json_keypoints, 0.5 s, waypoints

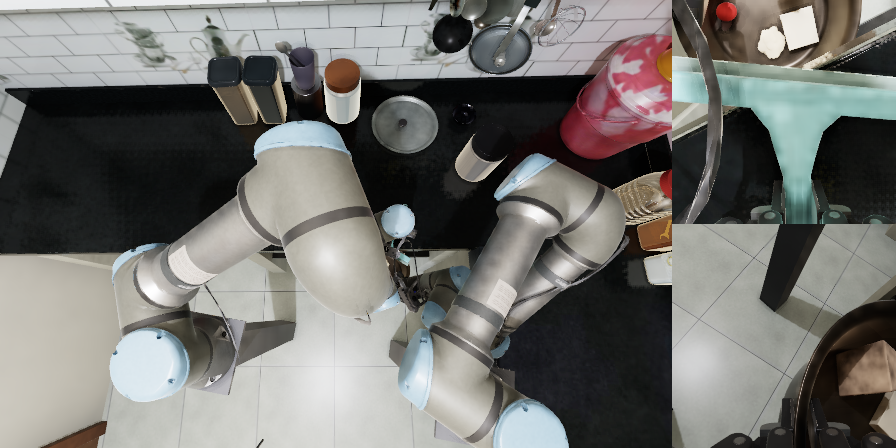R 240 -151 -134, -16 53 -83, 74 62 26, 12. L 432 -113 25, 21 -6 -97, 27 96 0, 19. Camera 137 -3 1021, 27 8 -96, 17 -98 -3
{"right": {"points": [258.8, -214.4, -33.7, 228.2, -160.8, -137.9, 252.0, -140.6, -129.5]}, "left": {"points": [406.7, -105.0, 142.3, 437.7, -93.7, 25.3, 427.0, -131.7, 25.4]}}

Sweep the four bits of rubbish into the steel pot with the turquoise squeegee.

{"right": {"points": [258.8, -214.3, -33.7, 232.7, -157.0, -136.4, 247.6, -144.5, -131.1]}, "left": {"points": [429.0, -114.0, 180.2, 457.6, -112.4, 63.3, 452.1, -131.7, 63.4]}}
